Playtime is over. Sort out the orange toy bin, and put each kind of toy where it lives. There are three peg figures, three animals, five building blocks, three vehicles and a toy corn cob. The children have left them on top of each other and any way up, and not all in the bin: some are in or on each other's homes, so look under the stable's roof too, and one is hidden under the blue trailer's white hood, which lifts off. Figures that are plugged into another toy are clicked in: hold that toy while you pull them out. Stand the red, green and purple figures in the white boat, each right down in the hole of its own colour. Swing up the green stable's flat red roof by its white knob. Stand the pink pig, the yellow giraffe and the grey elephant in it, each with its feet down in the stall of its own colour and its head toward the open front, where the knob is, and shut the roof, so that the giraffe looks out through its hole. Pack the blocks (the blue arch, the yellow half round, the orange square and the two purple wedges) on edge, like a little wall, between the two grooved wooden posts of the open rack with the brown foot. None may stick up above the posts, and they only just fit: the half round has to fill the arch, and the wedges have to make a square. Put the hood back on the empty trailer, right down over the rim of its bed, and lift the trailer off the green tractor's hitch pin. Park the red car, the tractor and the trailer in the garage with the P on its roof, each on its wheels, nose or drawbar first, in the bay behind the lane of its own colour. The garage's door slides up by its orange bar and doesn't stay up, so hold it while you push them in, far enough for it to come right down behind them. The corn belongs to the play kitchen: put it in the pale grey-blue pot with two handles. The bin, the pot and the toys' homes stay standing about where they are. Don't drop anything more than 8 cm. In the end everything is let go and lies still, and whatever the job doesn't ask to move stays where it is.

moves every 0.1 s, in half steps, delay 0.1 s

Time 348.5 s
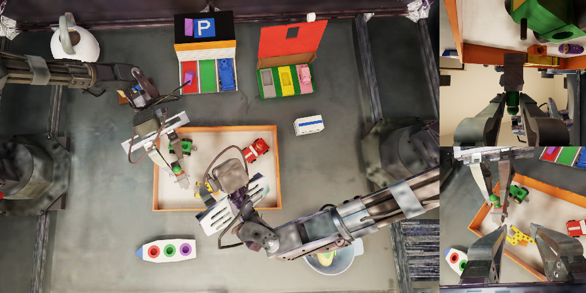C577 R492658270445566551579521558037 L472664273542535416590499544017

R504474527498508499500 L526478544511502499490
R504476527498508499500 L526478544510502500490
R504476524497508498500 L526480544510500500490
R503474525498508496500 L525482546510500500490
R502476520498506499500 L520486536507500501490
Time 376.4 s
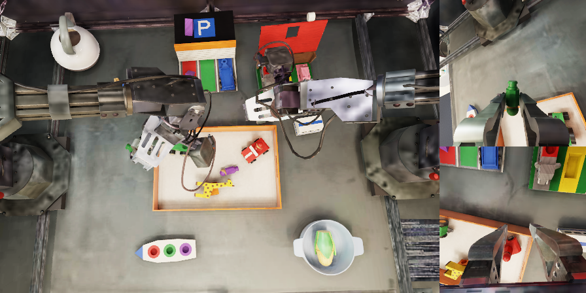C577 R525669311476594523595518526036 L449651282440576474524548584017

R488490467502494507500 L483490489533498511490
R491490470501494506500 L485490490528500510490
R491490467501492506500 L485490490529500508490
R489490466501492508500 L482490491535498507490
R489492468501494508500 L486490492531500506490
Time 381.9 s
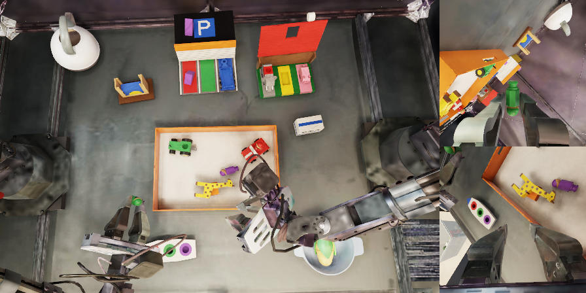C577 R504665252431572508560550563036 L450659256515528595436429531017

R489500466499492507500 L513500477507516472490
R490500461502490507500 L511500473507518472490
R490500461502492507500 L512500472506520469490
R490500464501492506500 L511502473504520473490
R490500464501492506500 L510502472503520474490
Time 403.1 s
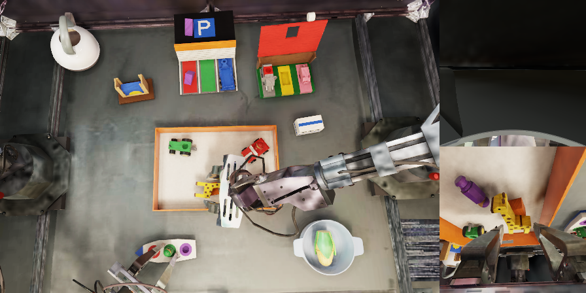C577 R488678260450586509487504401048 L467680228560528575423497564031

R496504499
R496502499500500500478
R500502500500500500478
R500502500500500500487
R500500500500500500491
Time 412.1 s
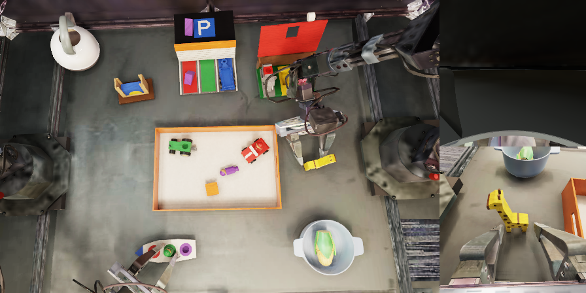C577 R551679280524550417404502473049 L467680228560528575423497564031

R496436540507520498500
R501418524511530496487
R506406512512538494487
R511404499513544493492
R513408493513546493500
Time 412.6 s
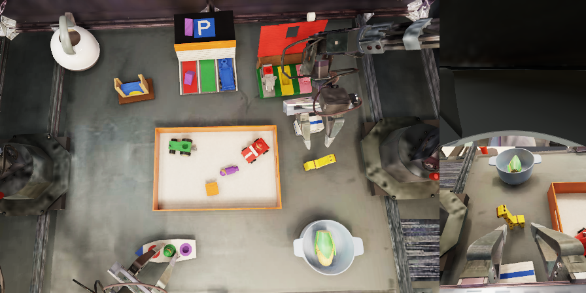C577 R551664286511555417401507491037 L467680228560528575423497564031

R513416490512546494500
R513422490511544493500
R512432492511546493500
R509440492511546493500
R508454493511546493500
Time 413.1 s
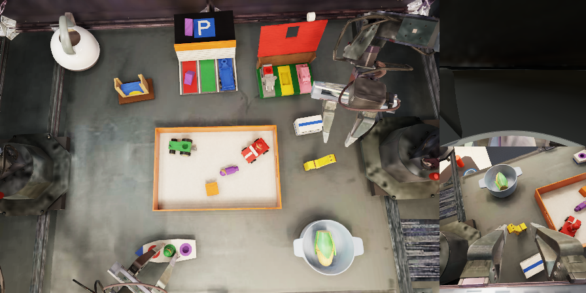C577 R554647285489564424404512524037 L467680228560528575423497564031

R506464492511546493500
R506478492512546494500
R507486495513546493500
R509500495511546493500
R514510496511544493500
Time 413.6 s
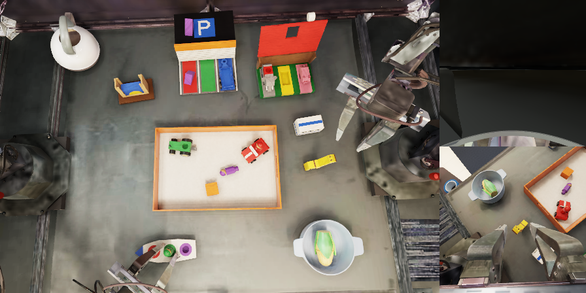C577 R556640284470572438418513556037 L467680228560528575423497564031

R512524494512544492500
R508534493512544492500
R505546491511542493500
R505554494511544493500
R504562495509544492500
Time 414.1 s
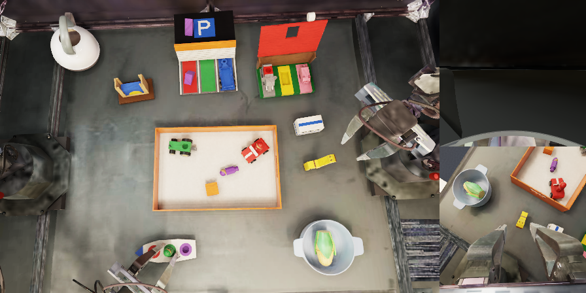C577 R560646283457580458442511581037 L467680228560528575423497564031

R504564498511540493500
R501548498507526495500
R499540502508520496500
R499538504505522497500
R500536500505520497500
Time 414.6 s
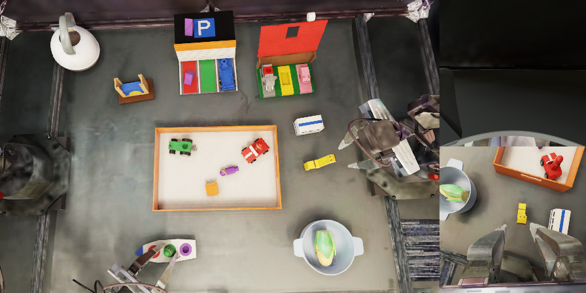C577 R562657282453584475463507593037 L467680228560528575423497564031

R500532500505516497500
R499526504504512498500
R498522509504510498500
R497520510501512498500
R498518506501510498500
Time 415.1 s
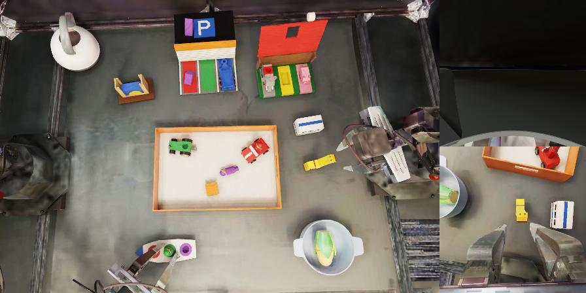C577 R563663283452586483472504596037 L467680228560528575423497564031

R494514508501508498500
R493512509
R494508508
R495506506
R495504506
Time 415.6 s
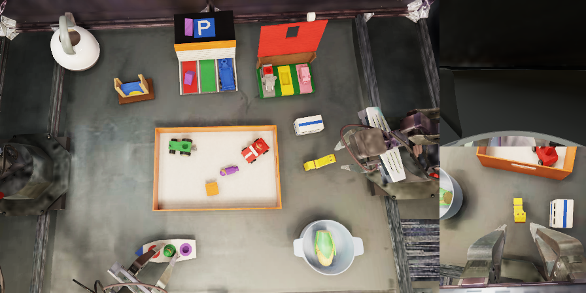C577 R563664283452586485474503597037 L467680228560528575423497564031

R496506505
R495504506
R496504505
R498502503
hold
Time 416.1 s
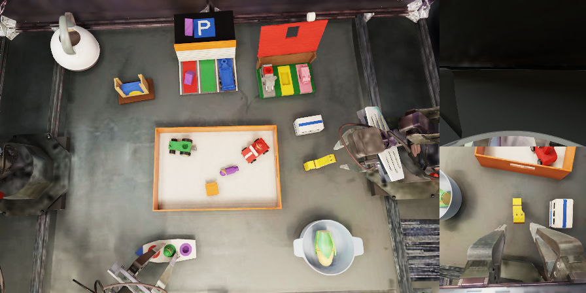C577 R562665284452586485475503597037 L467680228560528575423497564031

hold
hold
hold
R498506499
R498512499498502499500
R491526498
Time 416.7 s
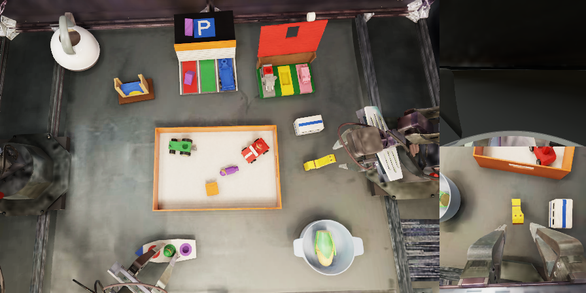C577 R562665284452586485476503597037 L467680228560528575423497564031

R487532494498502499500
R487528494
R488524493
R491522495
R491518495
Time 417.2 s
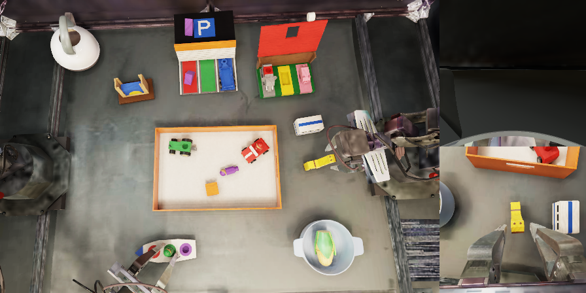C577 R559671284452587486479505598037 L467680228560528575423497564031

R494516495
R497512495
R494510495
R492512494
R494510495
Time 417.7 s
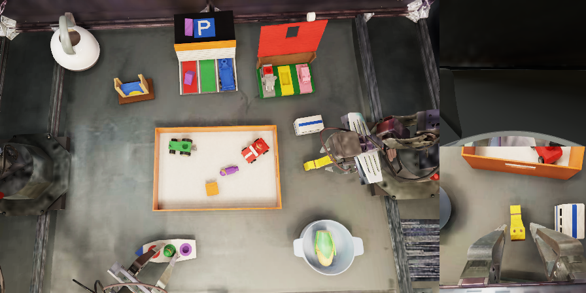C577 R557674284452587486479505598037 L467680228560528575423497564031

R497504495
R501502496
R502502497
hold
hold
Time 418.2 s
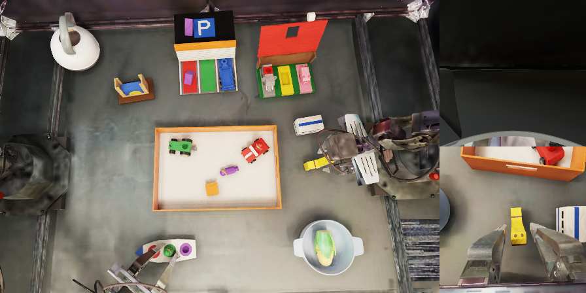C577 R556675283452587485479505598037 L467680228560528575423497564031

hold
R501500498502500501472
R500498497502500501472
R498498499500500500484
R500498500500500500492
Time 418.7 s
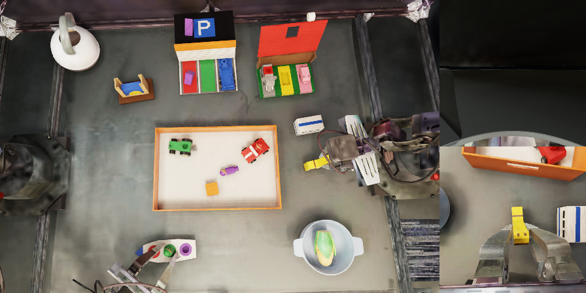C577 R557675283452587486478504597018 L467680228560528575423497564031

R500500500500502500492
R499498502500500500492
hold
hold
hold
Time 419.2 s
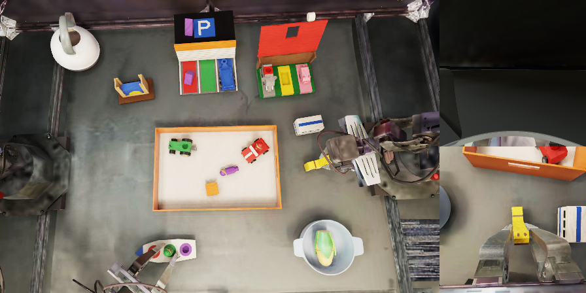C577 R557675283453587485477504597018 L467680228560528575423497564031

hold
R496494499
R494488495
R489474494500506500490
R485462496502510501490
R481458511504518498490
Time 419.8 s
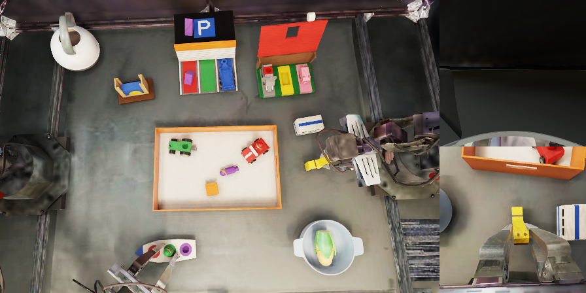C577 R557673283453588487482505598018 L467680228560528575423497564031

R478456528505528497490
R472454542507534495490
R471456549507536495490
R470462553508538493490
R471464559508542493490
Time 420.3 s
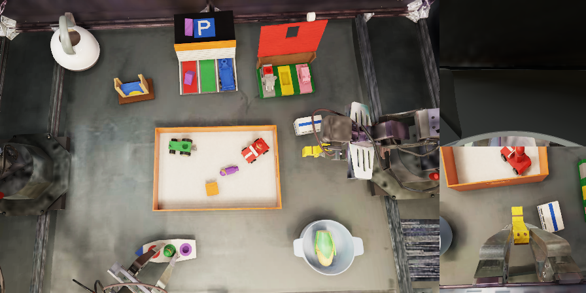C577 R553665290456590501508503600018 L467680228560528575423497564031

R470466560508542493490
R471470562506542492490
R473474563506542492490
R473478563506542492490
R474482561508542493490
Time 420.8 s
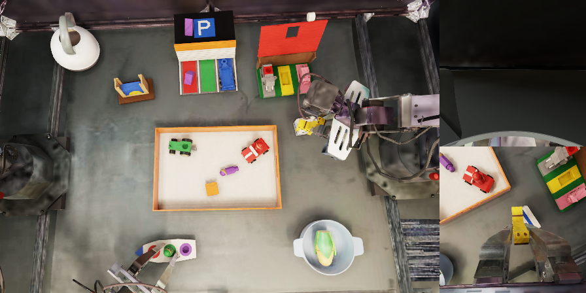C577 R549659302466592518540497591018 L467680228560528575423497564031

R476486563508544493490
R477490561508542493490
R480494561506542492490
R480500561506542492490
R480502561508544493490
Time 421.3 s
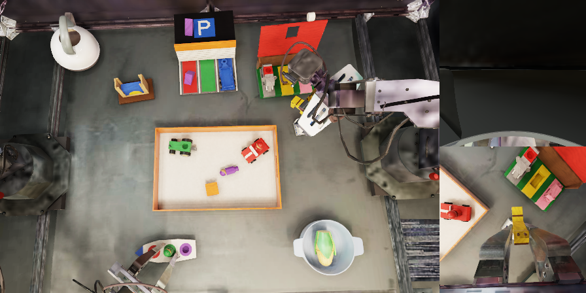C577 R546658314481593530568490573018 L467680228560528575423497564031

R480508561508544493490
R479510562508542493490
R479514562508542493490
R480514561507542495490
R486506543505528497490
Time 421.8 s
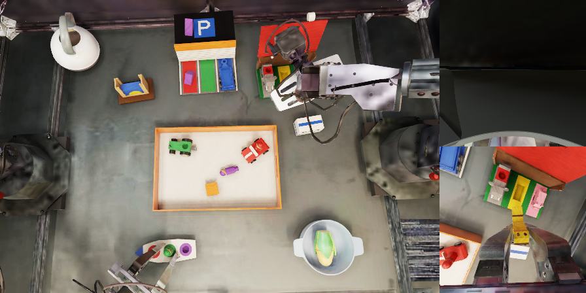C577 R543662326499593537588483545018 L467680228560528575423497564031

R487504538505524497490
R485506534507522498490
R487506536506524499490
R489502530506518499490
R492498527506516499490
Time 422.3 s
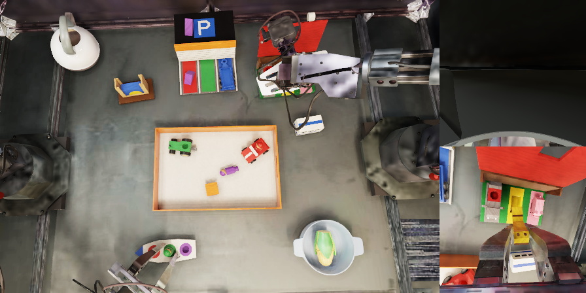C577 R541666332510592538594478527018 L467680228560528575423497564031

R493498522504514501490
R493496522504512501490
R494498521504512501490
R495496519504512501490
R495492516504508501490
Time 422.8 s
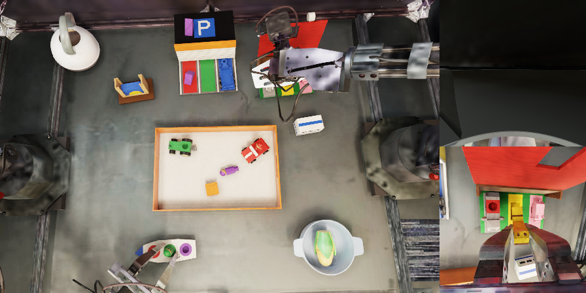C577 R540668335516591538596476518018 L467680228560528575423497564031

R496490518504506501490
R497490513
R497488510
R495486509
R497488508
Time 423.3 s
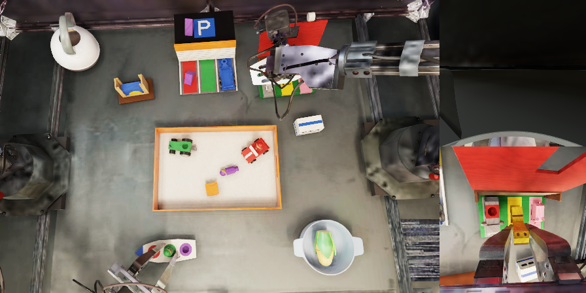C577 R540669337518591537596475514018 L467680228560528575423497564031

R497486508
R497488508
R496488505
R498490503
R498492503
R499492502
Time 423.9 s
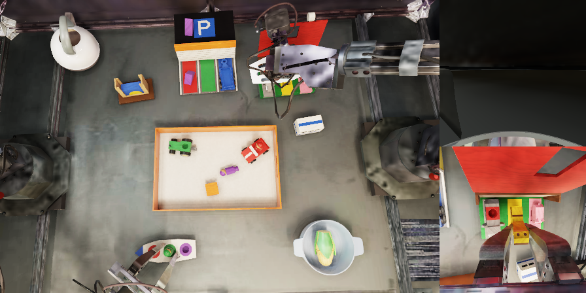C577 R540668338518591538596475514018 L467680228560528575423497564031

R499494502
R500496500
hold
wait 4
R498502499501502498490
R497504500
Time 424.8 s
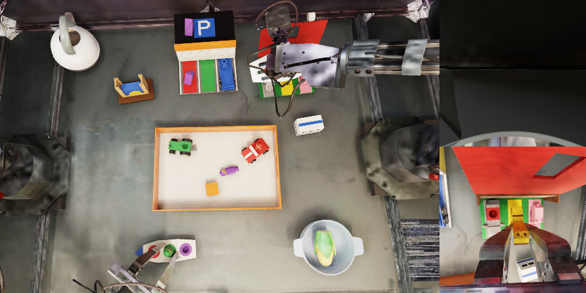C577 R540667338517590539596476513018 L467680228560528575423497564031

R498506499501500496490
R501514498499500494490
R501520498499500492490
R502524497499498492490
R504522495498498493490
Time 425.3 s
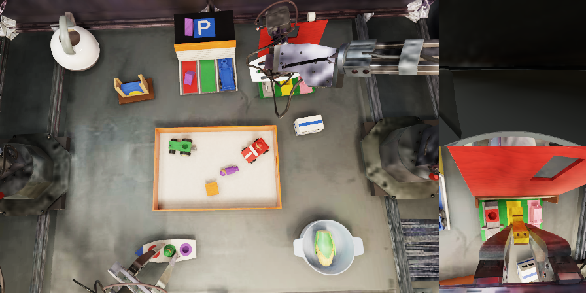C577 R540668338519590540596474512018 L467680228560528575423497564031

R502518494
R502516494
R498516496
R496514499498500499490
R492510501
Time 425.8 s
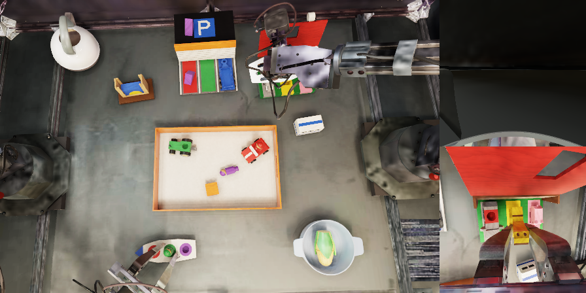C577 R540669338521590539595473512018 L467680228560528575423497564031

R492508501
R497508500
R501508498500500503490
R508510496504498508490
R512512494506498512490
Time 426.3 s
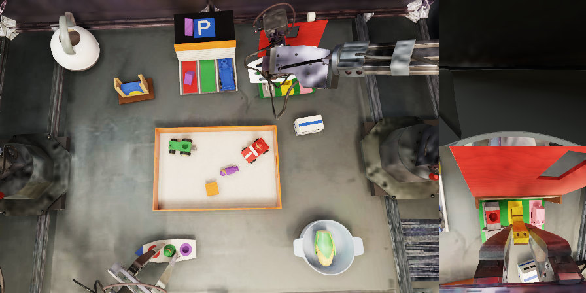C577 R540669338519590540596474511018 L467680228560528575423497564031

R516514492505498517490
R516514492506498518490
R519518492506500518490
R519518492506498518490
R515518494503498510490
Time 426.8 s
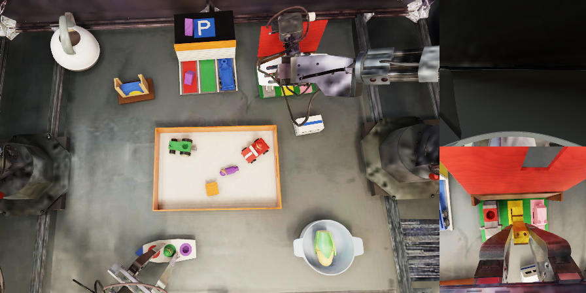C577 R542670337506589545599488510018 L467680228560528575423497564031

R515520494503498510490
R517522495504500514490
R511520496504498514490
R510520497504498511490
R505520497501498506490
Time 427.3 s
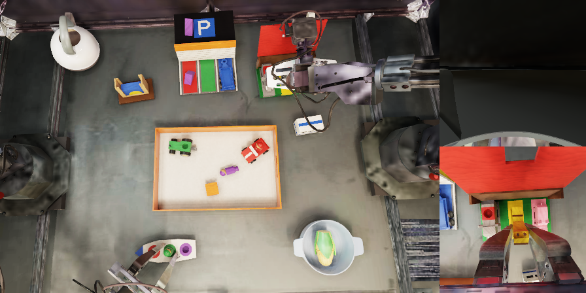C577 R543671337495587549599501510018 L467680228560528575423497564031

R504518498
R507516498
R505514497
R505514497
R505514497
R505514497
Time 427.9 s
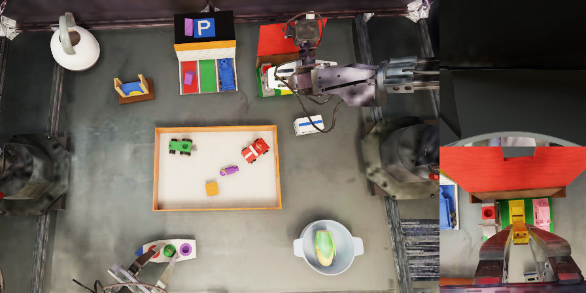C577 R542673337492586550599503511018 L467680228560528575423496564031

R504510498
R506506499
R506504499
hold
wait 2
R501500498500500500515
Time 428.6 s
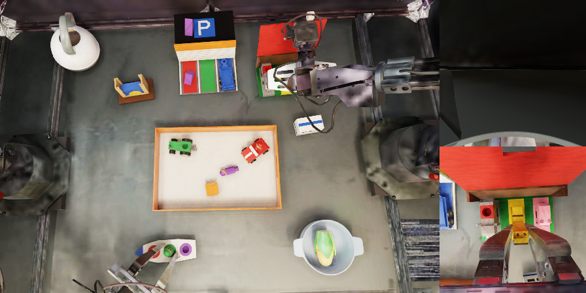C577 R543674337492587549599503511018 L467680228560528575423496564031

R503500500500500500515
R500500500502500501511
hold
R496496502
R497498500
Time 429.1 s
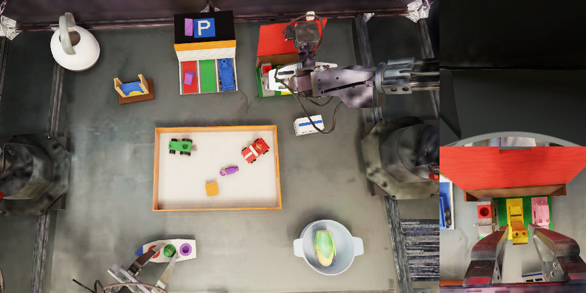C577 R543674337493587550599502511031 L467680228560528575423496564031

hold
R496492499
R495488496
R497468490
R494446485499498502500
R490414487495498503505
R489394491490498503505
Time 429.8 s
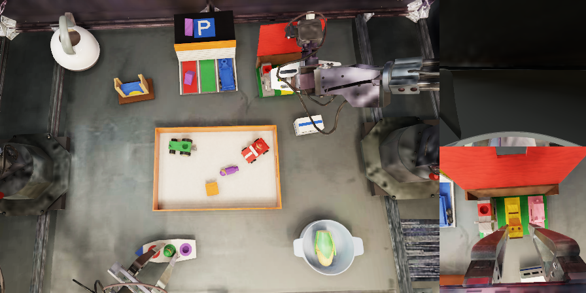C577 R544669336494587549599501510032 L467680228560528575423496564031

R488378503488500503500
R489370514483502502500
R490364523480504502500
R490362525479502504500
R488366531475502503500
